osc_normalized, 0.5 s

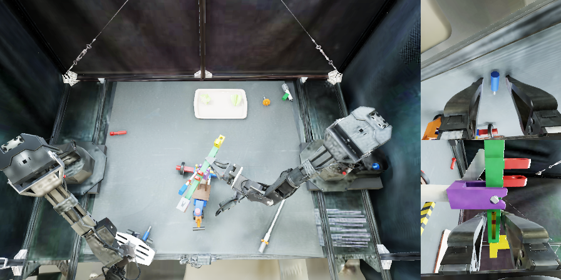R -31 -18 186, 51 86 1, -5 2 100, 18. L -249 204 13, 23 -10 -97, 41 91 0, 34. Camera -319 -5 974, 41 -2 -91, -2 -100 2

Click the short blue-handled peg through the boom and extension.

[0.000, 0.000, 0.000, 0.000, 0.000, 0.000, 1.00, -0.001, 0.000, 0.001, -0.009, 0.005, 0.000, 1.00]
